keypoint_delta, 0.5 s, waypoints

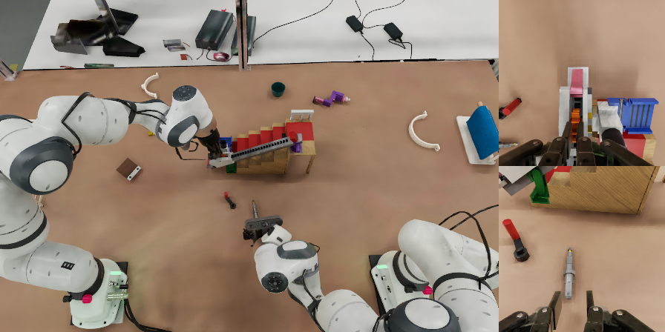R 29 1164 343, -8 72 69, 99 -2 13, 32. L -126 1080 587, 19 98 -2, -1 3 100, 9. Camera 1206, -1 90 44, 100 1 0

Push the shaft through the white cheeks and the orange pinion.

R491523517499496502490497503 L500500500500500491499500509
